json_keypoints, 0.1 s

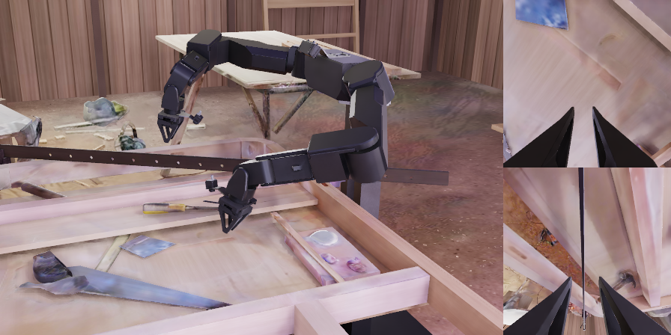R 502 -227 186, 15 -9 -98, 51 86 0, 39. L 456 276 72, 26 -15 -95, -76 -64 -11, 27. Camera 911 1683 785, -33 -88 -34, -94 35 0
{"right": {"points": [483.6, -216.1, 304.6, 486.5, -252.3, 186.5, 516.9, -201.3, 186.5]}, "left": {"points": [424.3, 294.7, 186.4, 438.1, 261.3, 69.6, 473.9, 291.6, 74.7]}}

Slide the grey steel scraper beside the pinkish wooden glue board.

{"right": {"points": [483.6, -216.0, 304.5, 486.3, -252.7, 186.3, 517.2, -200.9, 186.3]}, "left": {"points": [473.2, 267.1, 181.7, 501.1, 228.2, 69.1, 530.6, 266.5, 73.6]}}
